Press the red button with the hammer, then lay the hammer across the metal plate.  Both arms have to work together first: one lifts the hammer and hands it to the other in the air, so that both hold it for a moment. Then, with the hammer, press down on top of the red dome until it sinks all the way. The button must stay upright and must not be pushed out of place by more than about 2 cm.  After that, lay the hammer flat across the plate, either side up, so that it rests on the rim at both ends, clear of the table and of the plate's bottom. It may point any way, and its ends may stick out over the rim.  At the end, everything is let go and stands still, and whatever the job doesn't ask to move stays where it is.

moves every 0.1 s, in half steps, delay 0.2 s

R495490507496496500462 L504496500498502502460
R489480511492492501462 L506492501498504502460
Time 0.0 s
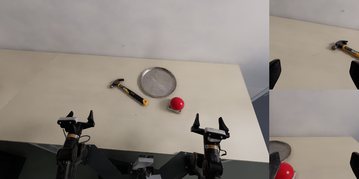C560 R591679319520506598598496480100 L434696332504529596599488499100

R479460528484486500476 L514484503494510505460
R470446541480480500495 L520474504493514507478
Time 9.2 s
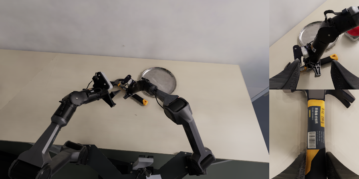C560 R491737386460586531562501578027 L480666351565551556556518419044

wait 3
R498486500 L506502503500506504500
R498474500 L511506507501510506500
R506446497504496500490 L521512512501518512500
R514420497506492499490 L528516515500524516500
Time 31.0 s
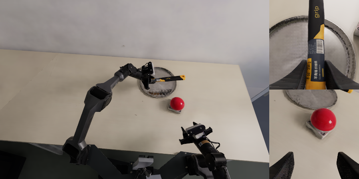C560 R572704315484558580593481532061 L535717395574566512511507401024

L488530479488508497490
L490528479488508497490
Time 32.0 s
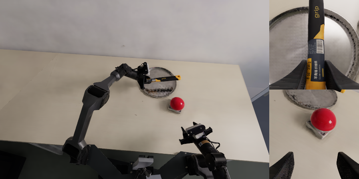C560 R572704315484558580593481532061 L529721397574566511510505401024

L503518474488508497490
L502516478490506499490
L500510484494504501490
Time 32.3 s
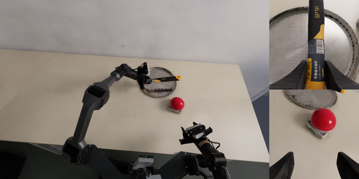C560 R572704315484558580593481532061 L529722395575565509509503400024

L501504492
hold
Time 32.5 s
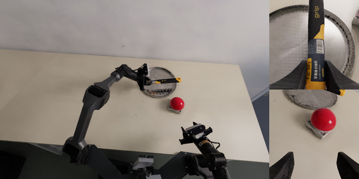C560 R572704315484558580593481532061 L529723394575566506507501400024

hold
hold
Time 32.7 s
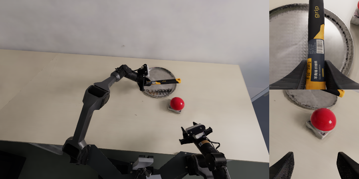C560 R572704315484558580593481532061 L529723393575566506507500400024

L502510500
L502524500
L500534502
L500538502
L498534504
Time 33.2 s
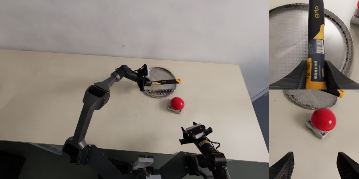C560 R572704315484558580593481532061 L529725393575565505507500400024

L499526508
L499522510
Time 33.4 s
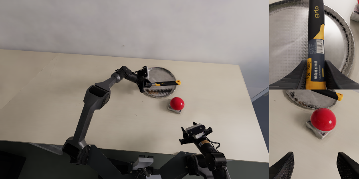C560 R572704315484558580593481532061 L529728392575566504506499400024

L501518508
L501518508
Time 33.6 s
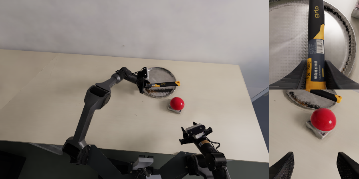C560 R572704315484558580593481532061 L529730392575566504506499400024

L501518508
L499516506
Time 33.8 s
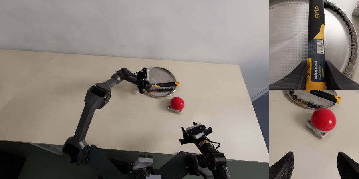C560 R572704315484558580593481532061 L529731393575566504506499400024

L499512506
L499506506
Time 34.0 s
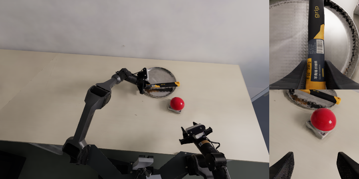C560 R572704315484558580593481532061 L529733393575565504506499400024

L499504506
L499504506
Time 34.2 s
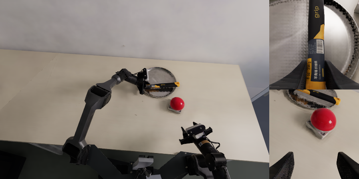C560 R572704315484558580593481532061 L529733393575565504506499400024

L500502504
L500502504
hold
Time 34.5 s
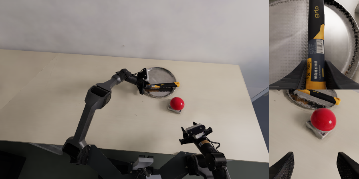C560 R572704315484558580593481532061 L529733393575566505507500400024

hold
hold
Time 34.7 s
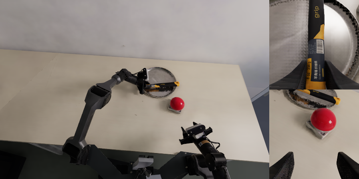C560 R572704315484558580593481532061 L529733394575566506507500400024

hold
L500502500500500500517
